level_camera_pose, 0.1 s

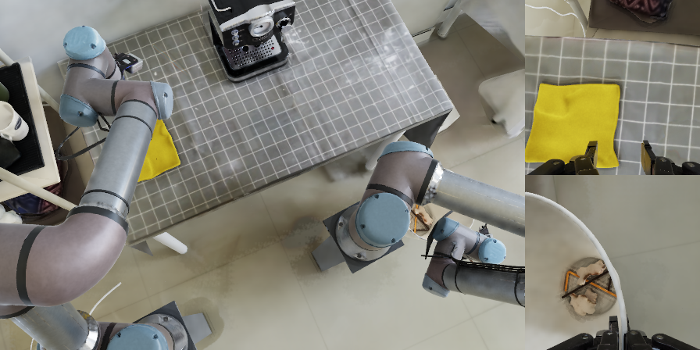R 637 1614 201, -6 97 22, 21 23 -95, 5. L -357 1134 484, 3 100 -7, -46 7 88, 48. Camera 1983, 0 96 26, 100 0 0
R659903300494597522521523405005 L411784371503600493454507588048

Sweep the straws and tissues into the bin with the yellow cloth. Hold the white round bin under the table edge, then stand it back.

R652926297494597523521523405000
